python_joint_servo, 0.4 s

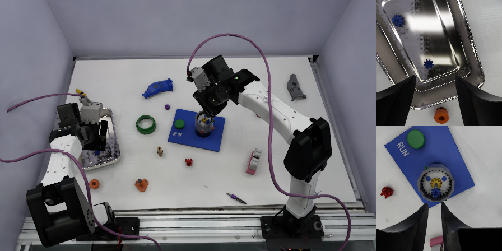R joints 35 109 102 -53 -6 -11, 361 -35 166, 33 37 -87, 74 -67 -1, 20. L joints 16 73 46 -32 10 20, 280 369 87, 53 -4 -85, -10 -99 -2, 59. Camera -155 47 969, 50 -1 -87, -1 -100 1
right.servo_j([0.615, 1.911, 1.788, -0.928, -0.100, -0.184])
right.gripper.move(0.020)
left.servo_j([0.283, 1.269, 0.804, -0.557, 0.180, 0.344])
left.gripper.move(0.059)

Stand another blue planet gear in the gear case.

right.gripper.move(0.021)
left.servo_j([0.347, 1.335, 0.882, -0.616, 0.219, 0.373])
